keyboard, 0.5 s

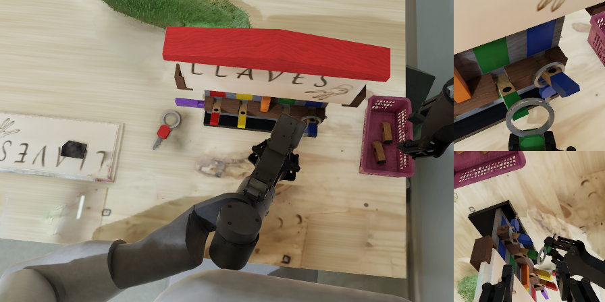R 260 554 183, -21 97 10, -44 0 -90, 40. L 103 735 215, 38 62 68, 88 -3 -47, 22. Camera 841, 0 96 27, 100 0 0

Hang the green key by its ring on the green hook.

L> d1 f15 w20 i4 e2 l4 x11
